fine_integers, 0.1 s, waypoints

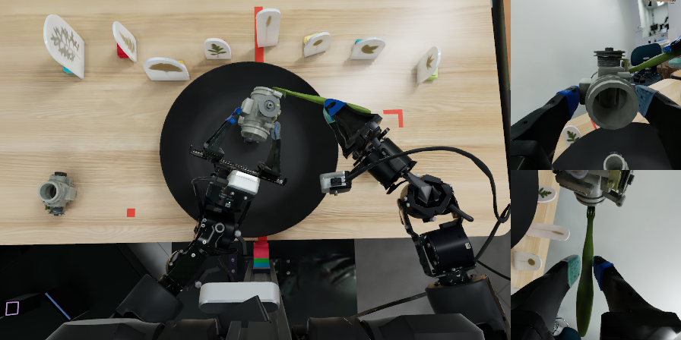R 315 -113 256, 75 64 -15, 8 15 99, 13. L 299 0 248, 88 -38 27, -31 -91 -26, 59. Camera 146 1 850, 12 1 -99, -2 -100 -1
31469,-11282,25635,7940,18638,15524,1334,29852,-46,24800,17338,-6180,24162,5910

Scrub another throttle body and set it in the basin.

33346,-12037,25326,7856,18698,15529,0,29883,1635,24110,19588,-7253,22052,1829
